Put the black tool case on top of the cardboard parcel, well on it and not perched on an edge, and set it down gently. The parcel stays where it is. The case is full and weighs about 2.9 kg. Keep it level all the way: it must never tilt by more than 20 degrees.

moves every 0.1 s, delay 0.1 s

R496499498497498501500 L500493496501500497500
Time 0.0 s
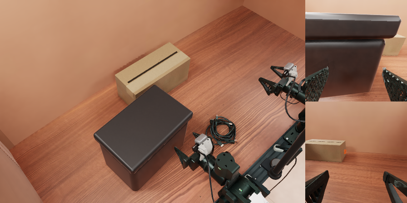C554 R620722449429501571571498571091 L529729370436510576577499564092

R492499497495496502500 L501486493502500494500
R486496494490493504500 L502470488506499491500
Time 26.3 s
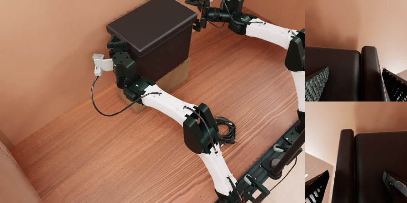C554 R531680496401500512499600494091 L466682448478501598494400500091

R500496498 L504483497502500503500
R500496498 L503487497
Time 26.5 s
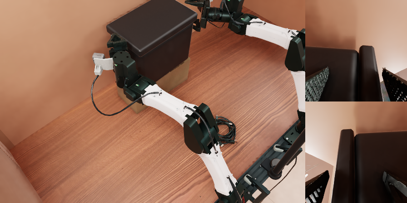C554 R531680496401500512499600494091 L466680448478500598495400499091

R500496498 L501494498
R500497498
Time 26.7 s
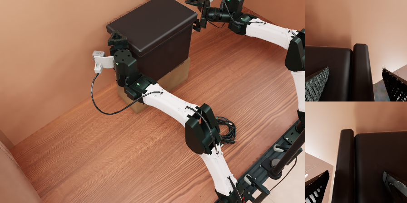C554 R531680496401500512499600494091 L467677447478499598496400498091

R500497498 L499504501
R500497499 L499504501
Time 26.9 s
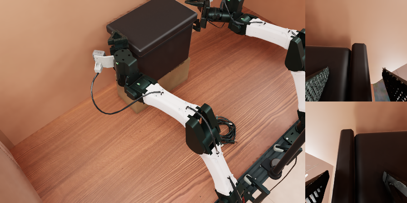C554 R531680496401500512499600494091 L467676447478498598496400497091

R504500504500501500500 L498501498
R508504510499502500500 L497499495500500500500
R513504513 L493499491
R518506517498502499500 L489499486500499501500
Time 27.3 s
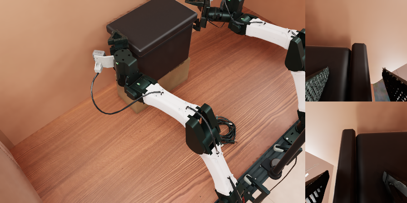C554 R531679496401499512498600495091 L467676447478498598496400497091

R522508520498502498500 L484499481
R525507520498502498500 L483500480500497500500
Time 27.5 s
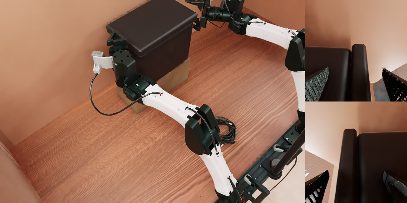C554 R532679496401498512498600495091 L465676445478498598496400497091

R526507522498503498500 L485500482
R524507519498503498500 L489500486
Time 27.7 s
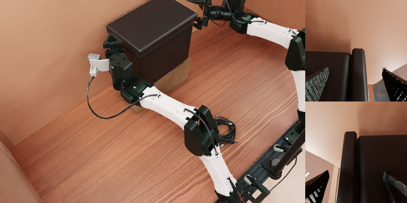C554 R534679498401498512498600495091 L462676442477498597497400497091

R521507515497502498500 L491501489500499500500
R519507513497502498500 L492501490
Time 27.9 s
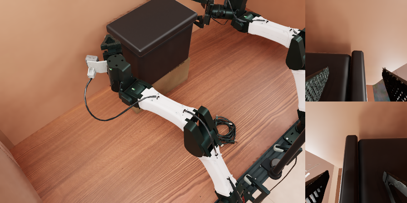C554 R536678500401498513497600496091 L461676440476498597497400497091

R519508513497502498500 L492501490500498500500
R519509514497502498500 L491501490
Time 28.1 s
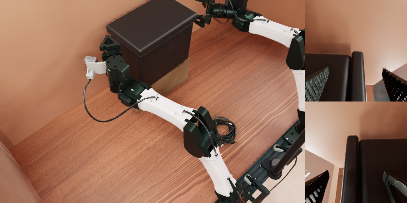C554 R537678500401498512497600496091 L460676439476498597497400497091

R519509514497503498500 L491501490
R518509513497503498500 L492501491500498500500
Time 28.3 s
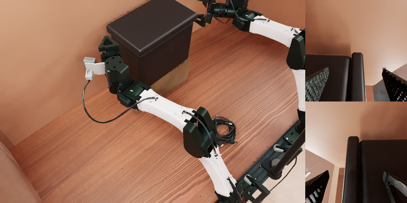C554 R538678501401497512497600496091 L459676438475498597497400497091

R516510512497503497500 L494501493
R514511511496502497500 L496501495
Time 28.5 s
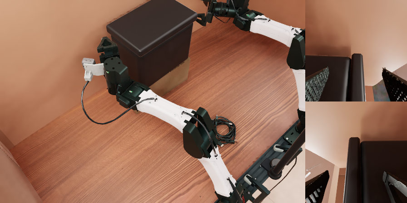C554 R538677501401497513496600497091 L458676437475498597497400497091

R514513511496502497500 L497501496
R513513511496502497500 L497501496
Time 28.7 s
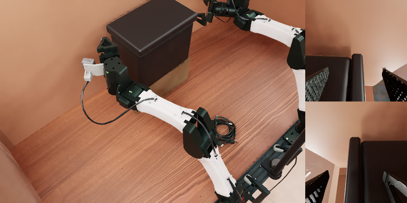C554 R538677501401497512496600497091 L458676437475498597497400497091

R513513511496503497500 L497502496
R511512510496503497500 L498502497
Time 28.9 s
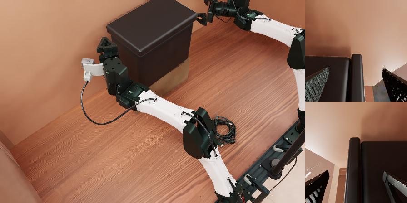C554 R540677502401497513497600497091 L458676437474498597497400497091

R506509505497501498500 L499504499
R502505501 L499505500
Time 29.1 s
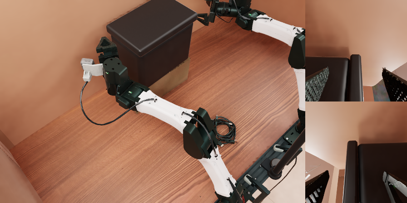C554 R542679504401499515498600494091 L457675436474497597498400496091

R500502500 L499507501
R500501499 L499507501
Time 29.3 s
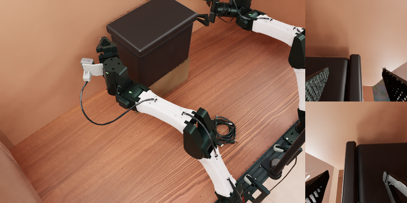C554 R542680504401500515499600494091 L457675436474497597498400497091

L499506501
L499503500
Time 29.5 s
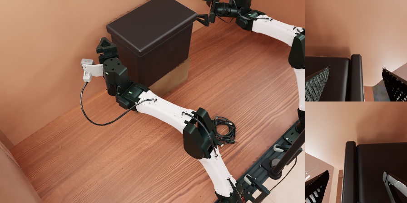C554 R542680504401500515499600494091 L457676436474498597497400497091

hold
hold
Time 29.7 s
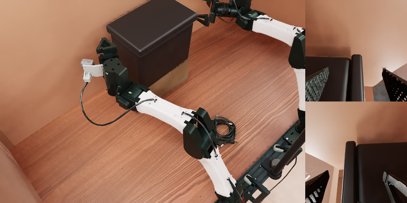C554 R542680504401500515499600494091 L457676436474498597497400497091

hold
hold
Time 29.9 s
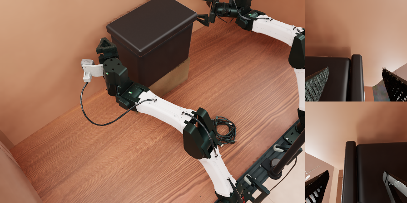C554 R542680504401500514499600494091 L457676436474498597497400497091

hold
hold
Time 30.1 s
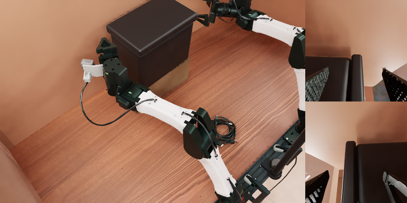C554 R542680504401500514499600494091 L457676436474498597497400497091

hold
hold
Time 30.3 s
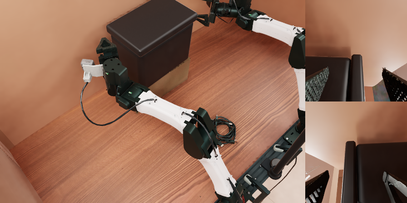C554 R542680504401500514499600494091 L457676436474498597497400497091

hold
hold
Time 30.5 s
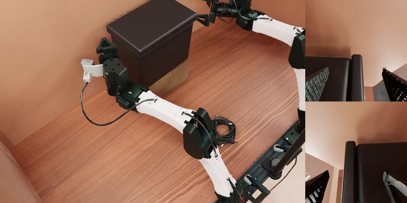C554 R542680504401500514499600493091 L457676436474498597497400497091

hold
hold
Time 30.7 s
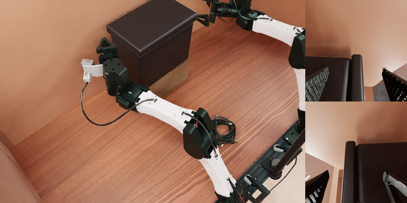C554 R542680504401500514499600493091 L457676436474498597497400497091

done
